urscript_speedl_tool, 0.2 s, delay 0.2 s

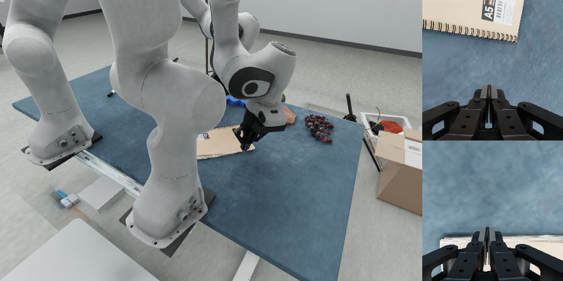R 117 495 571, -17 98 7, -93 -14 -33, 1. L -8 455 785, -46 85 -24, -80 -52 -30, 1. Camera 545, 0 64 77, 100 -1 0

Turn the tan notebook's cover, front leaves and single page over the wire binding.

speedl(in_tool([0.001, -0.002, 0.017, 0.00, 0.00, 0.00]), a=5) # right
rq_move(255) # right
speedl(in_tool([0.052, -0.088, 0.009, -0.16, -0.03, 0.15]), a=5) # left
rq_move(254) # left
